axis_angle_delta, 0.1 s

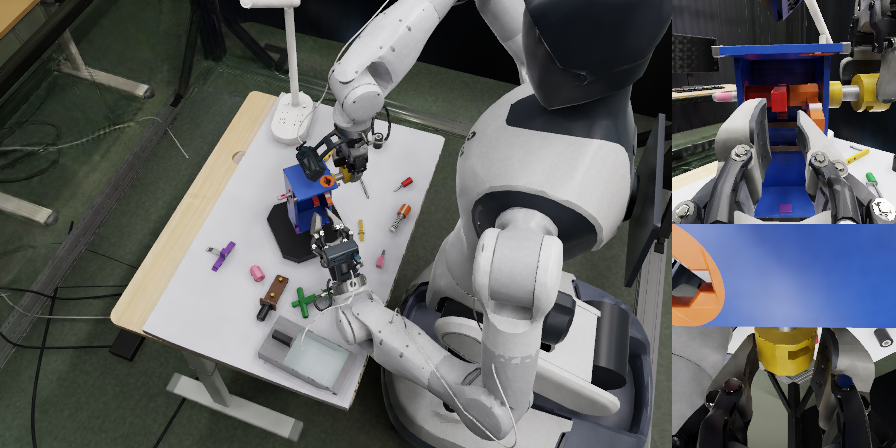R 356 -4 231, 1 1 -100, 70 -71 0, 40. L 379 111 217, 61 -62 50, -71 -70 1, 19. Camera 110 743 1244, 19 -51 -84, -94 -35 0

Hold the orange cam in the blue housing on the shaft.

right position: 0.2 0.2 -0.1; rotation: -0.25 0.94 0.24 0.3; gripper: 3.6
left position: 0.0 0.0 0.0; rotation: -0.97 0.10 -0.21 0.1; gripper: 1.8
